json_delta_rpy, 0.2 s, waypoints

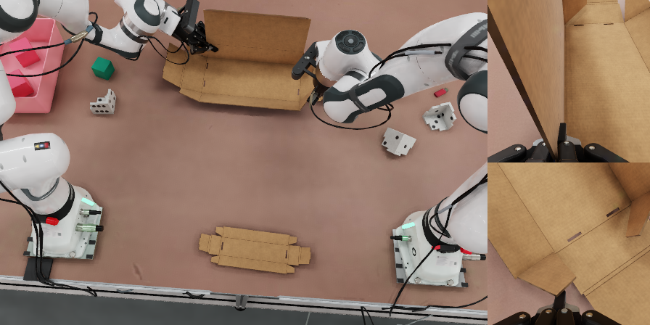R 410 -196 84, 21 5 -98, 83 -54 15, 0. L 597 151 51, -1 -77 -64, -100 5 -3, 4. Camera -302 3 1166, 39 1 -92, 7 -100 2

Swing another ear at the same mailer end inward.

{"right": {"position": {"x": 8.2, "y": 8.1, "z": 0.0}, "rotation": {"roll": -0.3, "pitch": 0.1, "yaw": 1.2}}, "left": {"position": {"x": -2.0, "y": 3.0, "z": -6.0}, "rotation": {"roll": 0.1, "pitch": 0.9, "yaw": 0.4}, "grip": 0.00}}
